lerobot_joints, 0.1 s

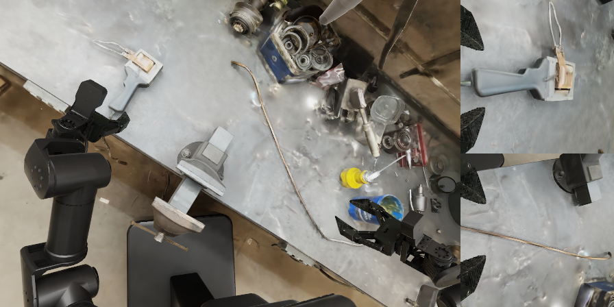R joints 101 -39 -101 -155 -74 39 28, 230 -346 209, 46 34 -82, 59 -81 0, 69. L joints -21 30 -5 -107 -11 71 -54, 555 298 62, 56 -33 -76, -51 -86 -1, 75. Camera 311 219 905, 12 -31 -94, -4 -95 30
{"right_j1.pos": 101.3, "right_j2.pos": -38.7, "right_j3.pos": -100.7, "right_j4.pos": -154.8, "right_j5.pos": -73.7, "right_j6.pos": 39.1, "right_j7.pos": 28.3, "right_grip.pos": 73, "left_j1.pos": -20.6, "left_j2.pos": 29.6, "left_j3.pos": -4.7, "left_j4.pos": -106.5, "left_j5.pos": -10.7, "left_j6.pos": 70.6, "left_j7.pos": -53.7, "left_grip.pos": 79}

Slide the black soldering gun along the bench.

{"right_j1.pos": 101.3, "right_j2.pos": -38.7, "right_j3.pos": -100.7, "right_j4.pos": -154.8, "right_j5.pos": -73.7, "right_j6.pos": 39.1, "right_j7.pos": 28.3, "right_grip.pos": 74, "left_j1.pos": -22.3, "left_j2.pos": 26.6, "left_j3.pos": -6.3, "left_j4.pos": -100.0, "left_j5.pos": -11.0, "left_j6.pos": 66.1, "left_j7.pos": -51.1, "left_grip.pos": 78}
